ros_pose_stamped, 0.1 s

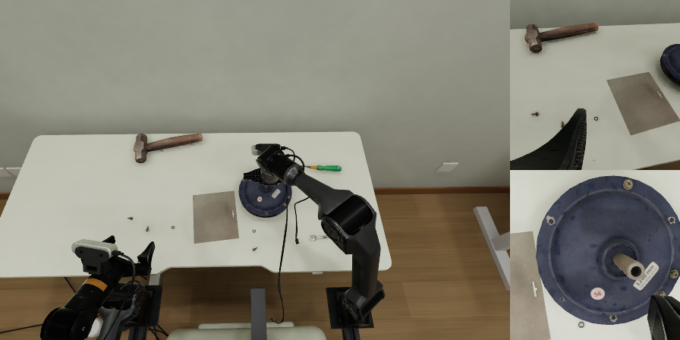R 361 -76 180, 22 -5 -97, 3 -100 5, 0. L 103 279 312, 85 -19 -49, -15 -98 10, 100. Camera -100 -20 1048, 50 -1 -87, 1 -100 1
right_pose: {position: {x: 0.3607, y: -0.0756, z: 0.1800}, orientation: {x: 0.993, y: 0.020, z: 0.111, w: 0.025}}
right_gripper: {position: 0.0000}
left_pose: {position: {x: 0.1030, y: 0.2793, z: 0.3118}, orientation: {x: 0.863, y: -0.041, z: 0.496, w: 0.083}}
left_gripper: {position: 0.0998}

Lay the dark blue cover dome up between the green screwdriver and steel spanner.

right_pose: {position: {x: 0.3744, y: -0.0691, z: 0.1893}, orientation: {x: 0.989, y: 0.068, z: 0.130, w: -0.002}}
right_gripper: {position: 0.0412}
